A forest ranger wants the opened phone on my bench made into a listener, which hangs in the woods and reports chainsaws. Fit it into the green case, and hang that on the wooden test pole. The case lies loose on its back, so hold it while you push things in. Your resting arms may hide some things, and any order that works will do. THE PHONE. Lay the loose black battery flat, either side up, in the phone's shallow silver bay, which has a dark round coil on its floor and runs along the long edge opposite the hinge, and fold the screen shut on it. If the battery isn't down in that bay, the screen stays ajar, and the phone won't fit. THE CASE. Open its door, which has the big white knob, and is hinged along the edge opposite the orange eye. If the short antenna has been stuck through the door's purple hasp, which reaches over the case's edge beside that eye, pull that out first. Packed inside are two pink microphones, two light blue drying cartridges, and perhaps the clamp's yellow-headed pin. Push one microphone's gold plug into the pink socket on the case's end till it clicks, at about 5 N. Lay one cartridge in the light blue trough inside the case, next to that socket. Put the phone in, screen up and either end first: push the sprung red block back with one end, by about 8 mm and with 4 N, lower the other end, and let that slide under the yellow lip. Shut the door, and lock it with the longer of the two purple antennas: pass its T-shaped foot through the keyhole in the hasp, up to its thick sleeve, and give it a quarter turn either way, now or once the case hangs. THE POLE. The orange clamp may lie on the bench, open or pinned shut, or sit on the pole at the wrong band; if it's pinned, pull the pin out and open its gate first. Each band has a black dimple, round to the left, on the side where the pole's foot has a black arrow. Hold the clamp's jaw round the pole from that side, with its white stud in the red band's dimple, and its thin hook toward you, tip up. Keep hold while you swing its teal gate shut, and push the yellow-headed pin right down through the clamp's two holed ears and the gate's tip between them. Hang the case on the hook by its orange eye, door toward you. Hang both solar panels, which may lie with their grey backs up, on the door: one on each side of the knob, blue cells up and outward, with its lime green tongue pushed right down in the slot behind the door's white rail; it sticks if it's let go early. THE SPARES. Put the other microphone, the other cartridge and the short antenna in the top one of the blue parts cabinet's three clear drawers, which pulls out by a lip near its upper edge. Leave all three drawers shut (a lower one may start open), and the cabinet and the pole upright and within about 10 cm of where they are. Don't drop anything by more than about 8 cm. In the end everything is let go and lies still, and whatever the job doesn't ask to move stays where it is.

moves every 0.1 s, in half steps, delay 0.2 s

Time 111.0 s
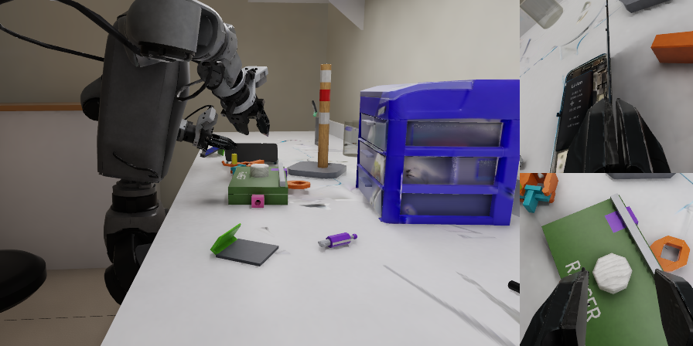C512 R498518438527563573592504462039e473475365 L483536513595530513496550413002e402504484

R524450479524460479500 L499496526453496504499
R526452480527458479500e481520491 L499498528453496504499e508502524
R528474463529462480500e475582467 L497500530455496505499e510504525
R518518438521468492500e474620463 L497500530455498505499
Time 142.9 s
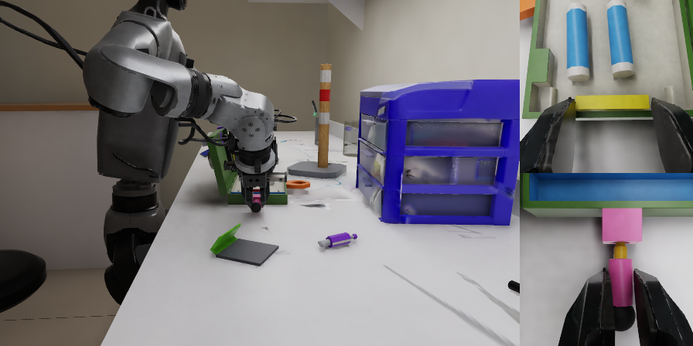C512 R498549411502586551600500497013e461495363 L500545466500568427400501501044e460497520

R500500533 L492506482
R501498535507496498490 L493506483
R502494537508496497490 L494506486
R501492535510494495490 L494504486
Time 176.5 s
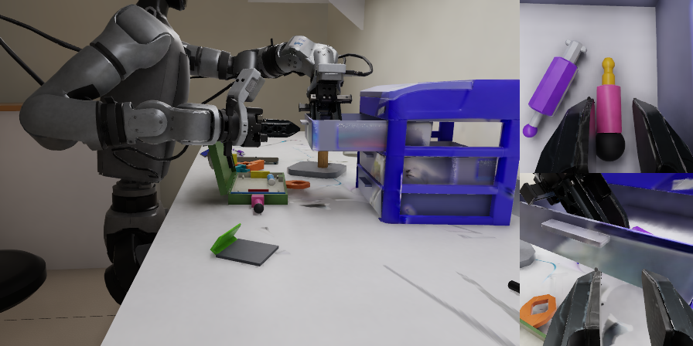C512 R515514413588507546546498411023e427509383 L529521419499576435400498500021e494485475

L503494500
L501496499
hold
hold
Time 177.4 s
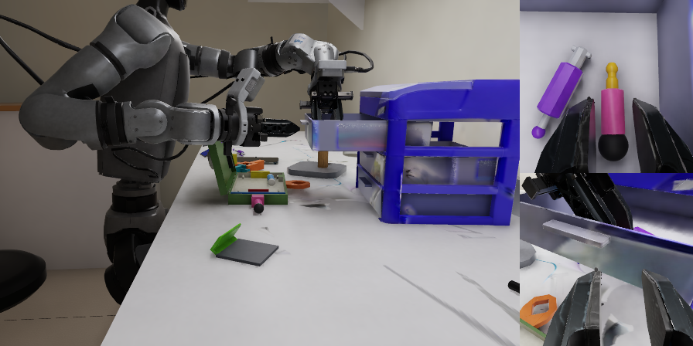C512 R515514413588507546547498411023e427509382 L530518418500576435400501500021e495482475

L499428504
L488444529493492502500
L476458554486486501500
Re502492489 L464468564483486498500
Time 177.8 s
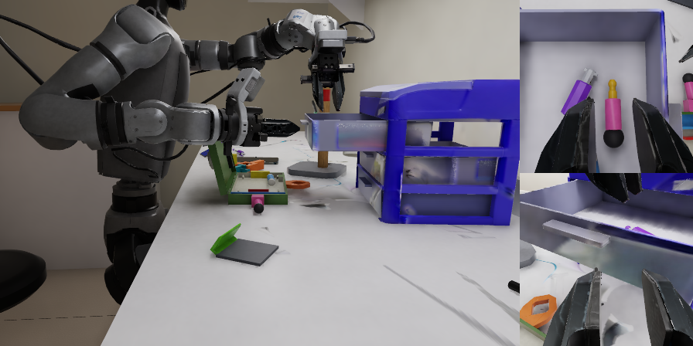C512 R515514413588507546547498411023e427508382 L530505420502575434400501499021e494477477

Re504492487 L465478533487496499500
L465484536487494499500
R503504497 L465488549486488498500
R501502499 L460488569483480498500
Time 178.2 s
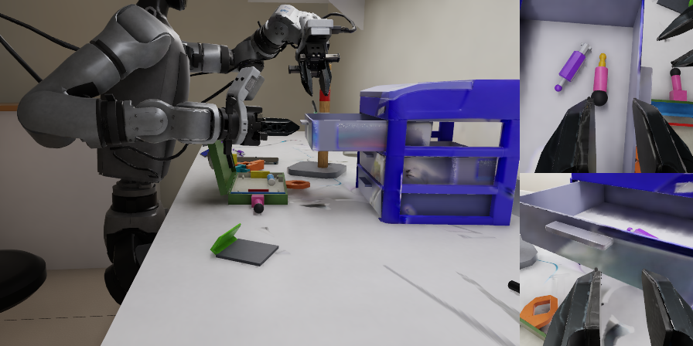C512 R515514413588507547547498412023e428508381 L526501429507570429400502492021e492479491

L468488541489490498500
R510500498 L471496541491488498540
R520500499 L472506553490482499540e468542541
R527502497e531506480 L466514571489476501540
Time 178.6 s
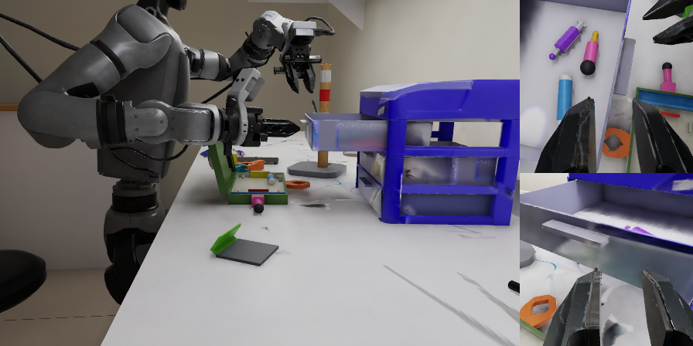C512 R515514413588507546546498411023e428508381 L521500439515565425402502482028e488484500

R518504495e522500482 L474504547493484499524
R520504496500502503500 L477506547494482498512
R528502496 L475520555494478500500
R535502497 L471530571496472502500
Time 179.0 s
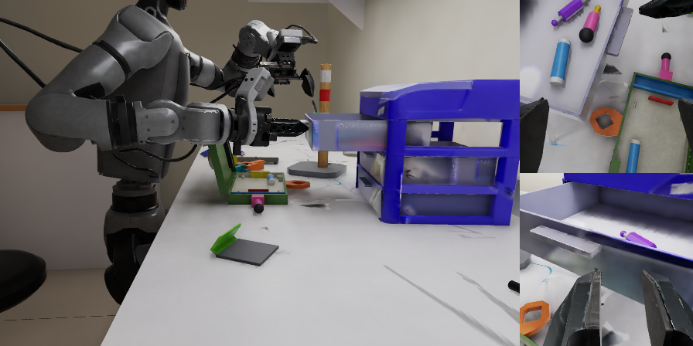C512 R519514413588507546547498412023e432509378 L516502448523561424404500471077e481491508

R524504497 L480516546497482500500e447508538
R527504494 L481518545500482500500e441500539
R535502494 L475526550497480503500
R546502493 L468538560498474506500
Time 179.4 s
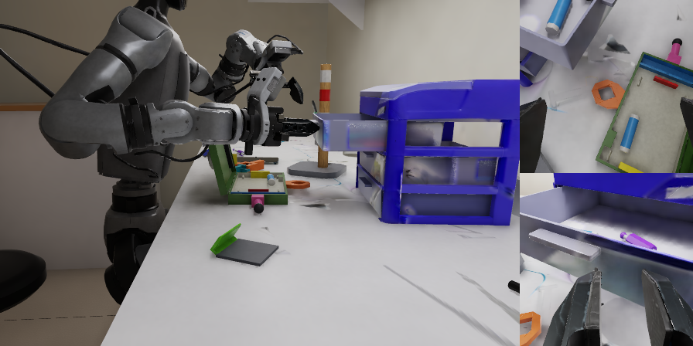C512 R523514413588506546546499411023e438511377 L512506459534560428410499457079e472496514

R548502492 L473532564499472501500
R548504492 L475530567501472501500e405500525
R546504490 L480528565501472501500e408494519
R546502490 L479528562501472501500
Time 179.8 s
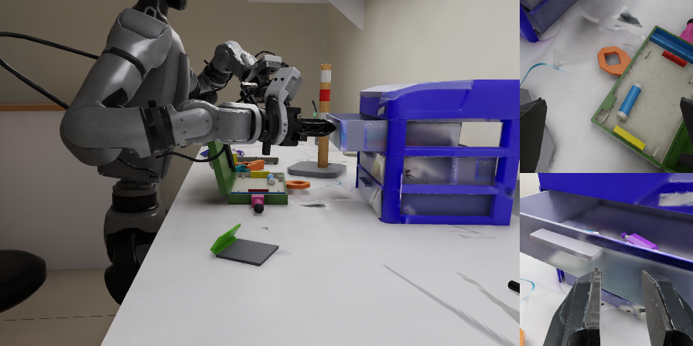C512 R531514413588506547547499412023e445513377 L507513470543562434418495443079e458499520

R549502490 L479528562501472501500
R546502490 L482528565506472500500
R543502490 L484528569507472501500
R543502490 L481532572507470504500
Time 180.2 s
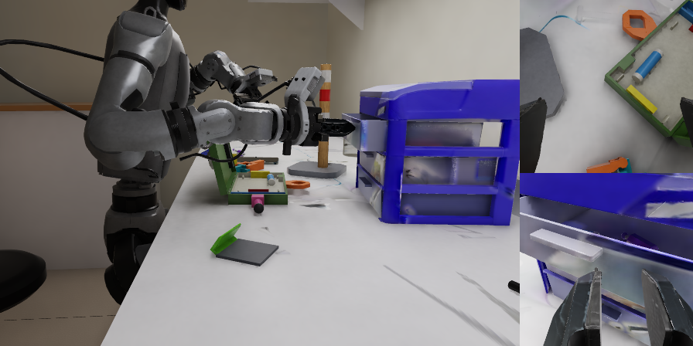C512 R539514412588506547547499412023e453515377 L502520481552564443430493429079e443499521

R541502491 L480532568509472505500
R532502491 L478532569509472505500
R526502491 L477534571509472508500
R524498492 L478532566508472509500
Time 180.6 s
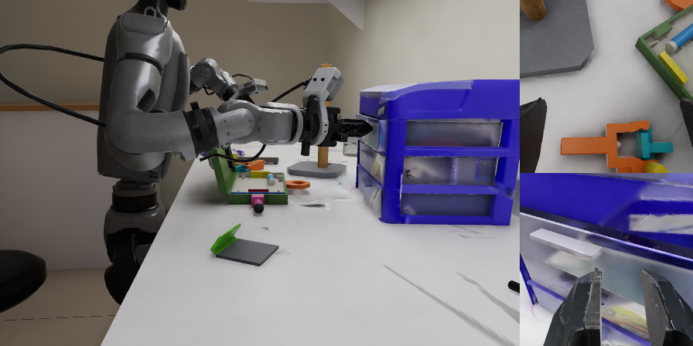C512 R546514412588507547547500412023e460515378 L499526494560567456446494416079e432501519

R518500492 L477532571508472509500
R511500494 L473536575509470511500
R508498494 L474534568509472511500
R508498494 L474532568509472511500
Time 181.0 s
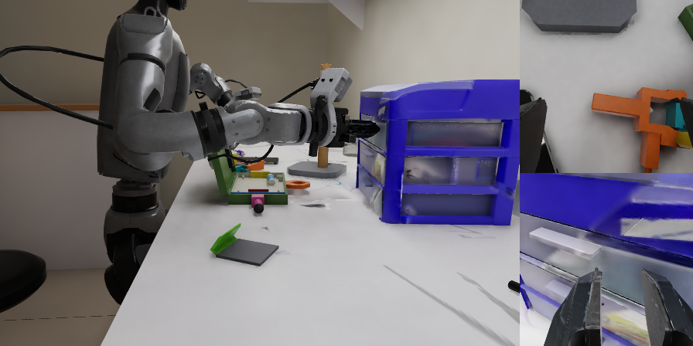C512 R548514412588506547547500412023e462515378 L495531506563572470462495408079e426501517

R508498494 L473532570508472512500
R508498494 L471532568508472512500
R505498494 L479522545505482510500
R504498496 L480518538505484510500
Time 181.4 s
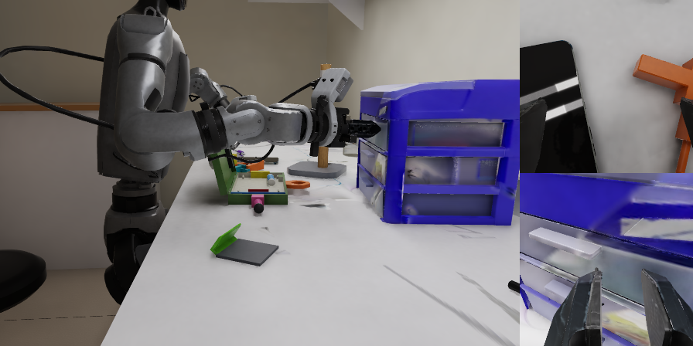C512 R548514412588507547547500412023e462515378 L492535515563575480475496403079e423501515

R504498496 L478518537505486510500
R503498497 L478518537505486510500
R503498497 L478518531505488510500
R503498497 L482514527505490507500
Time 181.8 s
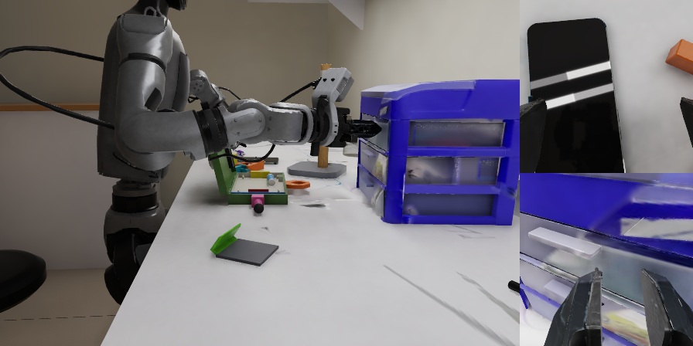C512 R548514411588507547547500412023e462515378 L491537521563577488484497401079e422501515

R503498497 L482514524505492507500
R503498497 L480514522503492508500
R503498497 L481512521503492508500
R503498497 L481512521503492508500
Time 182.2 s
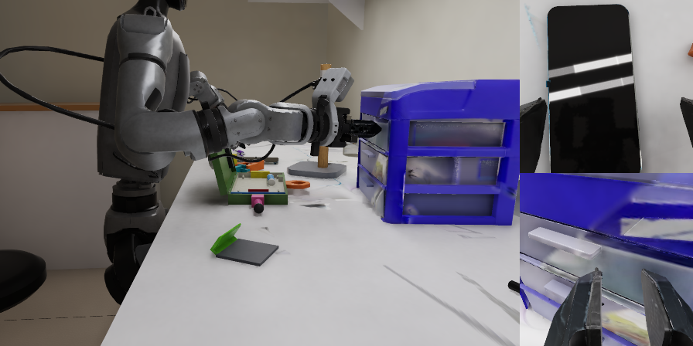C512 R548514411588507547547500412023e462515378 L489539525562578492490498401079e422501515

R503498497 L483512517505494507500
R503498497 L487508512503496505500
R503498497 L488508508503498505500
R503498497 L486508506503498505500
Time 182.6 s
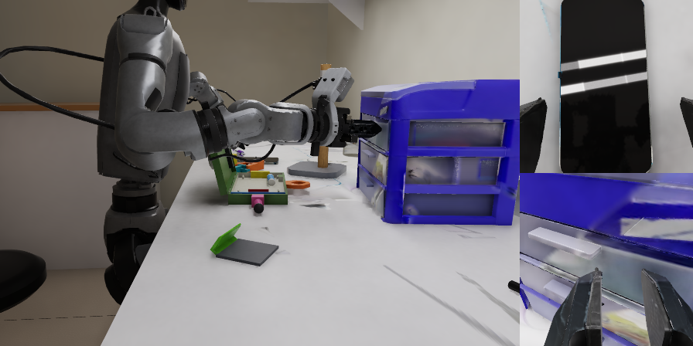C512 R548514411588507547547500412023e462515378 L489540527561579495493499400079e422501515

R503498497 L488506505503500505500
R503498497 L488506505503500505500
R503498497 L492504503
R503498497 L496502502
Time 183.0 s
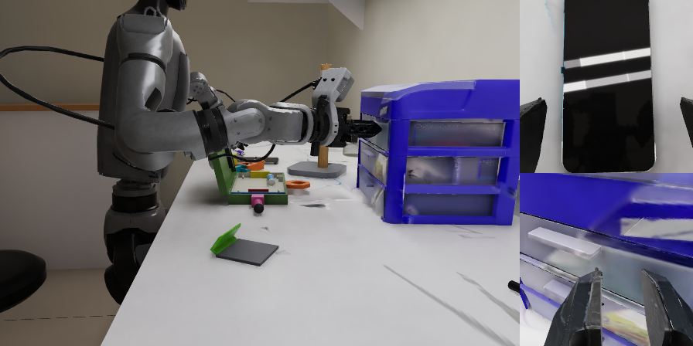C512 R548514411588507547547500412023e462515378 L487540528560580496494499400079e422501515

R503498497
R503498497
R503498497
R503498497
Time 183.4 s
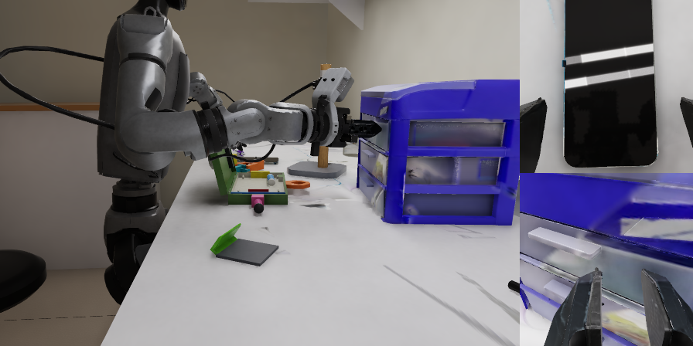C512 R548514411588507547547500412023e461515378 L487541528560580496494500400079e421500515

R503498497
R503498497
R473498497
R443500500
R431498527494492492500
R442494553488484484500
R455498559483482483500
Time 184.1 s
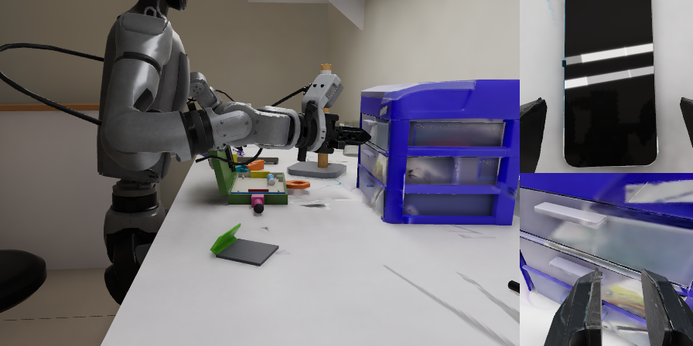C512 R542518411588511545546499411023e457515377 L487541528560580496494500400079e421500515

R457504558479476484500
R455504556475470486500
R456504555474464487540
R458504551474462487540
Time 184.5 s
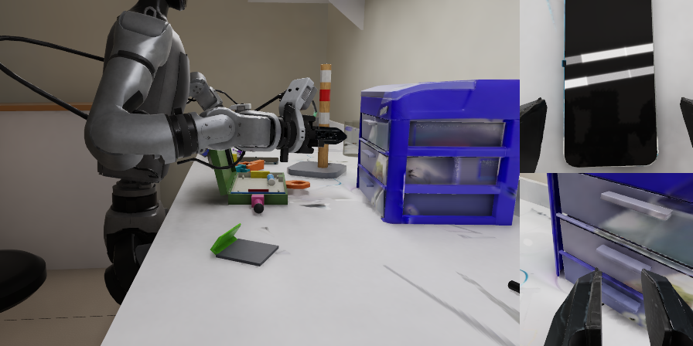C512 R535519419584510554555486417023e452514377 L487541528559580496494500400079e421500515

R462504546474462490532
R464504543474462490513
R467502540475462491500
R468504539475462491500
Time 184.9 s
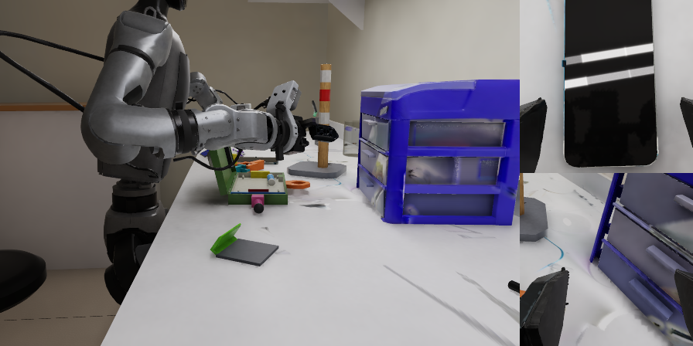C512 R528521428569518570571469437067e454511373 L487541528559580496494500400079e421500515

R470504537475460491500
R469506534475460491500
R473508530474462493500
R473510527474462493500
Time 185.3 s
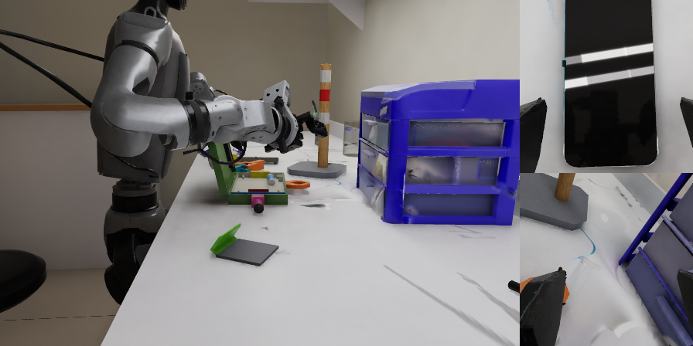C512 R523522434553527580581457461067e459508371 L487541528559580496494500400079e421500515

R475510526476462494500
R476512524474464496500
R477510523473464494500
R479512521473464494500
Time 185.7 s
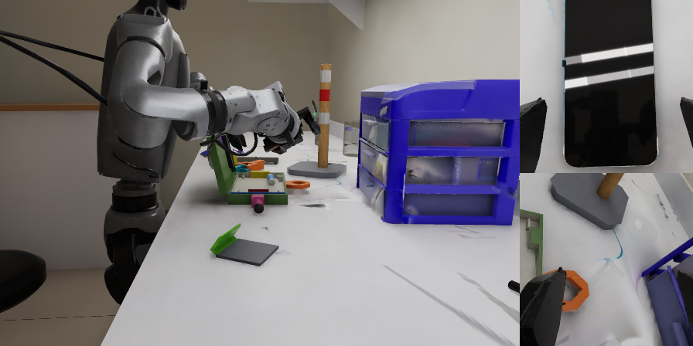C512 R519524439535539585585450488067e466505370 L487541528559580496494500400079e421500515

R478514518473464494500
R480514517474462496500
R480514517474462496500
R481514515473464494500
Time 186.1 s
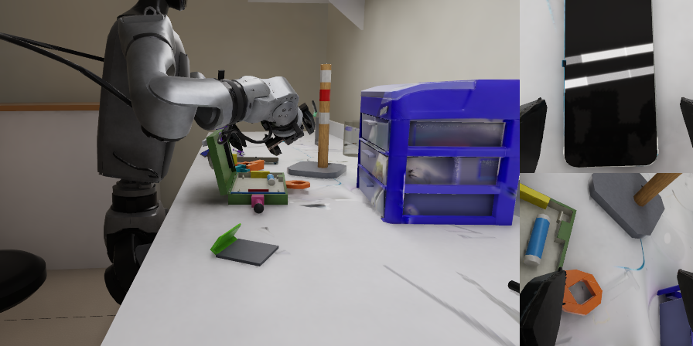C512 R516525442520550584584447512067e473503371 L487541528559580496494500400079e421500515

R482514514471464496500
R484514515471464496500
R485514514474462496500
R485514514474462496500
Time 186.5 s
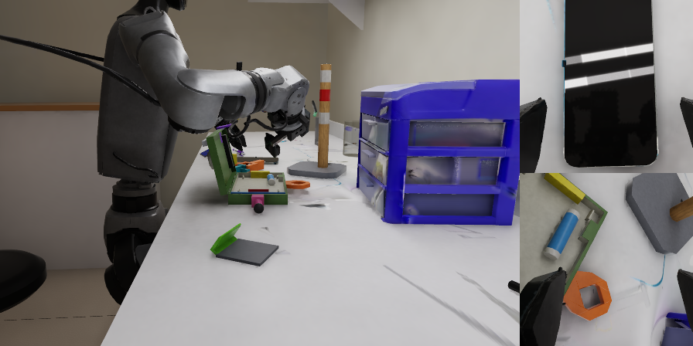C512 R514527445504564577576448539067e481500374 L487541528559580496494500400079e421500515

R487512512473462494500
R487512512473464494500
R488514511473464494500
R491512510473464494500
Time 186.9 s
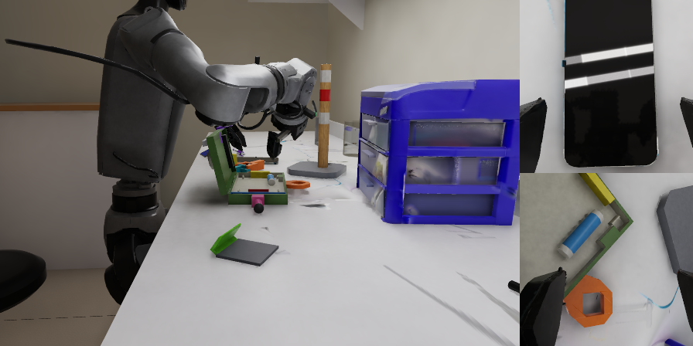C512 R511529448488577563561456566067e489498381 L487541528559580496494500400079e421500515

R492512509473464494500
R493512507473464494500
R493512507473462494500e535466545
R495510509473462494500e535460548
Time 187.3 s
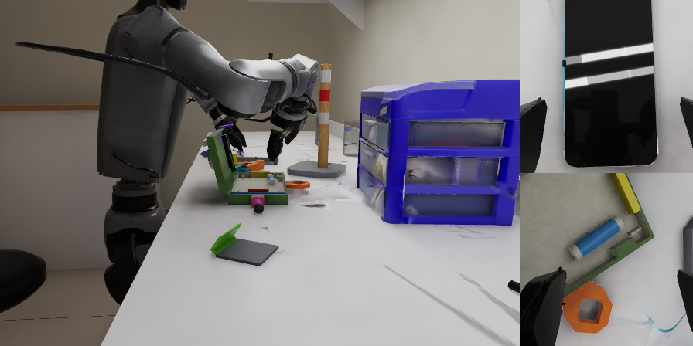C512 R509532450479586546543467584067e496495388 L487541528559580496494500400079e421500515

R491512508471464496500
R488514508473464497500
R496506504483476498500
R502504504483476495500e516468536
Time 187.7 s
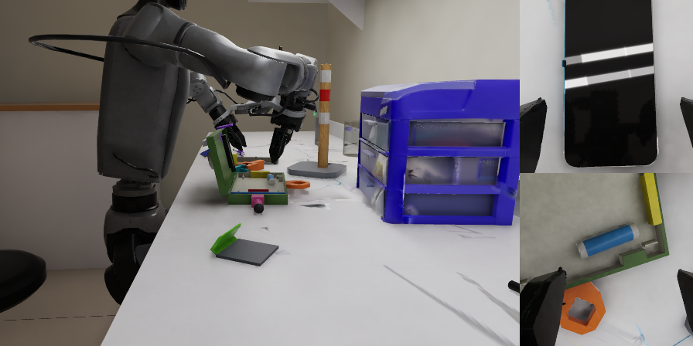C512 R508533452474593527525479595067e501491396 L487541528559580496494500400079e421500515

R500504506480472495500e515462546
R496502507486478498500
R496508504484476499500
R499504507481472497500
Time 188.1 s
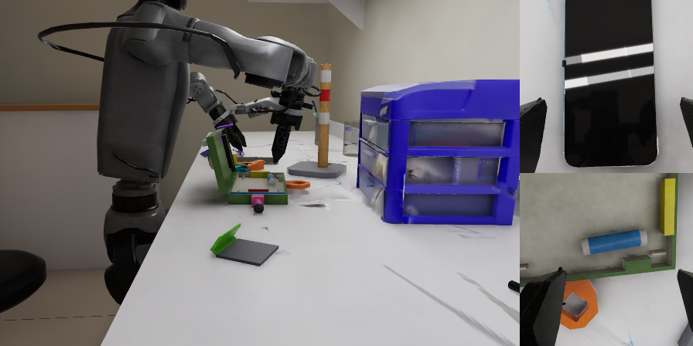C512 R507535453474596510507491599067e504486405 L487541528559580496494500400079e421500515

R500498508486476495500e504478544
R506496500493490496500e502480518
R504496498
R500496503
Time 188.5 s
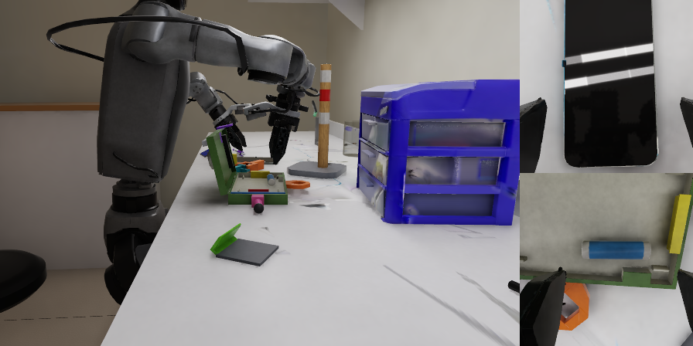C512 R507536454475597499495500600067e504485411 L487541528559580496494500400079e421500515

R502492504
R503492505
R504492504
R502494504
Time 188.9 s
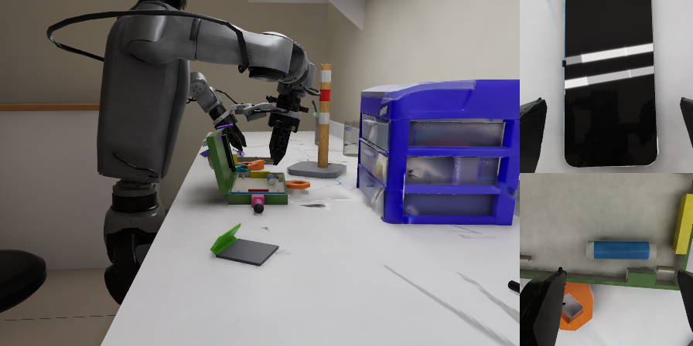C512 R507537453475597498494501600067e504484411 L487541528559580496494500400079e421500515

R499496504
hold
hold
hold
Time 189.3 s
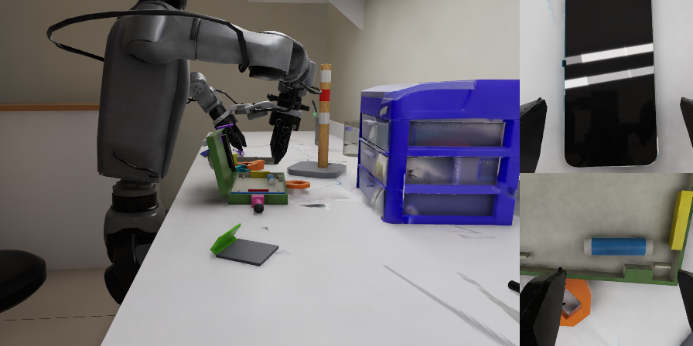C512 R507536454475597499495500600067e504484411 L487541528559580496494500400079e421501515

hold
R497518500 L508516500
R494534500 L513528501
R494542498 L514534499
R498538493e499500507 L508532500
R500532494e500494508 L508528500
R497526495 L508524500
